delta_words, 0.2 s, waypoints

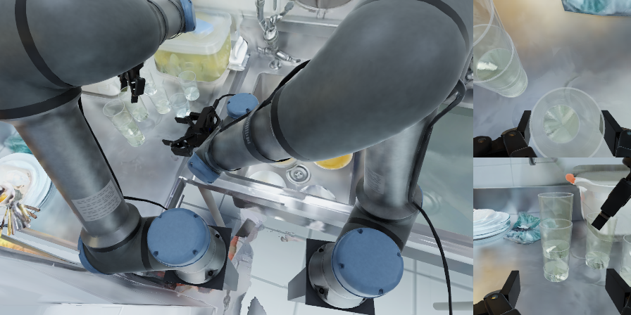R -251 639 472, -94 15 32, 32 0 95, 81. L -421 648 637, -37 87 -33, -67 -1 75, 67. Camera 764, -6 86 50, 100 7 0

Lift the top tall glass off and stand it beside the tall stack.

R tipaway 0 open 1 L down 2 open 14
